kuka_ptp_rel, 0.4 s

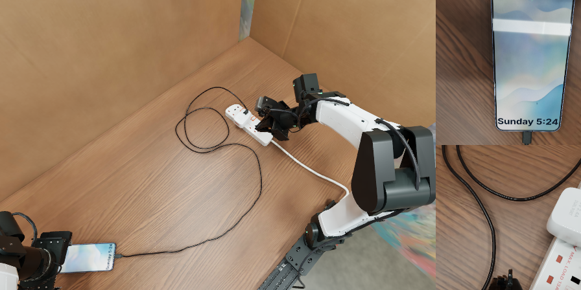R joints -38 95 60 -37 -40 -61, 342 -375 122, 59 34 -73, 52 -86 2, 0. L joints 1 118 102 -73 -4 -49, 407 271 130, 3 7 -100, 76 -65 -2, 91. Camera 147 0 773, 33 -32 -89, -69 -72 0

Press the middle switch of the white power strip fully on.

R: PTP_REL {A1 -4.05, A2 8.12, A3 9.42, A4 -4.41, A5 -0.94, A6 -4.81}
L: GRIP(91.7)
